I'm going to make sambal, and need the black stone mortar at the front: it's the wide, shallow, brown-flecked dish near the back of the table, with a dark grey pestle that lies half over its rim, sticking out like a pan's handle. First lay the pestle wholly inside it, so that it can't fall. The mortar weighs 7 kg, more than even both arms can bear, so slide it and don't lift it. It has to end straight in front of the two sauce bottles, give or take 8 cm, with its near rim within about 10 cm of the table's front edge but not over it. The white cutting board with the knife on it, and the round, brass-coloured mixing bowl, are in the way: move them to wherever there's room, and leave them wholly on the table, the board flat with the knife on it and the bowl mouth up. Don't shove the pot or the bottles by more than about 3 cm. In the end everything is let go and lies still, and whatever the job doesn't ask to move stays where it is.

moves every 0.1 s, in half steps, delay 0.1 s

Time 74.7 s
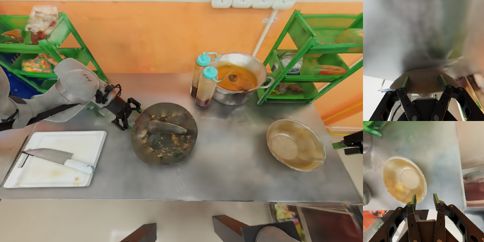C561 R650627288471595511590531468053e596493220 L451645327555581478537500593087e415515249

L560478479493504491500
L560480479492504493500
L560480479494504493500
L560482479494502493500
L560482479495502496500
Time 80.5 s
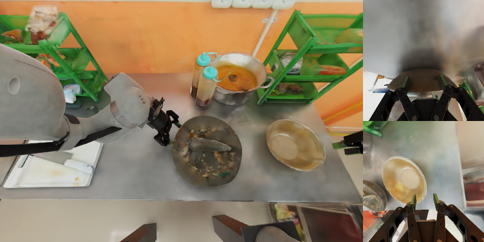C561 R650627288471595511590531468053e596493220 L496645309554582480534500594087e431508243

L503508499
L503508499
L503508499
L503508499
L503506499
L500504500
hold
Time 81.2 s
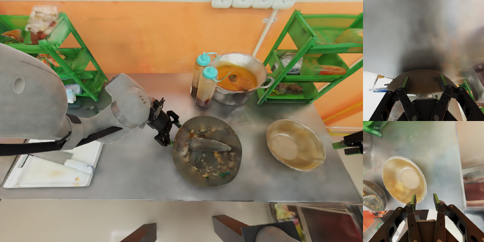C561 R650627288471595511590531468053e596493220 L497646309555581479534501594087e431509244

hold
hold
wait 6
L475492509
L450488516
L435474521
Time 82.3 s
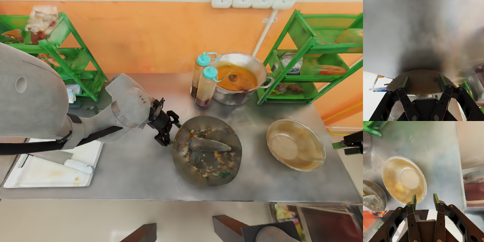C561 R650627288471595511590531468053e596493220 L496646310555581479534501594087e431509244

L429460521
L440438515
L455418505
L466406499
L471402497502502505500
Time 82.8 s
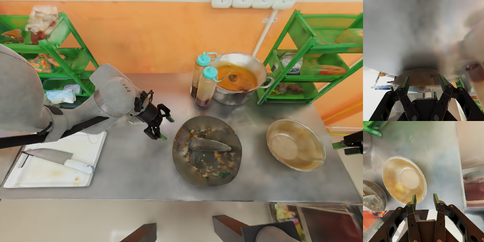C561 R650627288471595511590531468053e596493220 L487638315556580479534501594087e428507242

L470402494501500507500
L469406496499498508500
L467408495498496506500
L467410497498496506500
L467410497498496506500
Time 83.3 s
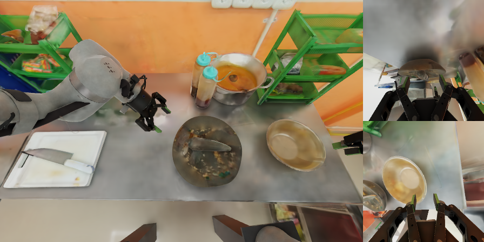C561 R650627288471595511590531468053e596493220 L483620316556580478536500593087e428501232

L468412498500496506500
L476436497500496506500
L483462495500496506500
L488484493498496506500
L490496492498496506500
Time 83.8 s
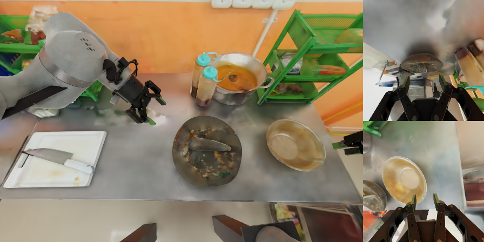C561 R650627288471595511590531468053e596493220 L480609317556580479536499593087e429498226

L490500492498496506500
L490500492498496506500
L490500492
L492498493
L494498493
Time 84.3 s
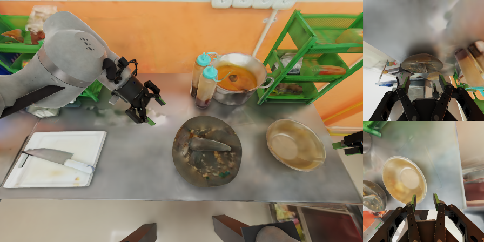C561 R650627288471595511590531468053e596493220 L480609316555581479535501594087e429498226

L496498494
L499498493
L500500494
L500500496
hold
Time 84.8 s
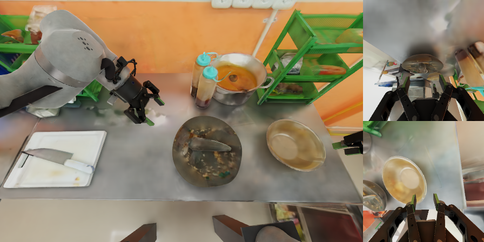C561 R650627288471595511590531468053e596493220 L479609316554581479534501594087e429497225

hold
hold
hold
hold
hold
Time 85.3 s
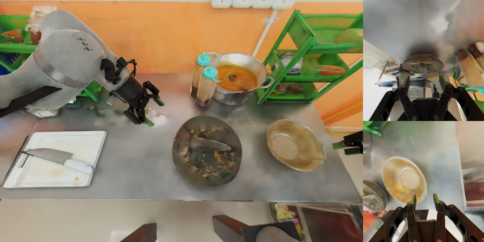C561 R650627288471595511590531468053e596493220 L479609315554582479534501594087e429497224

hold
hold
hold
hold
hold
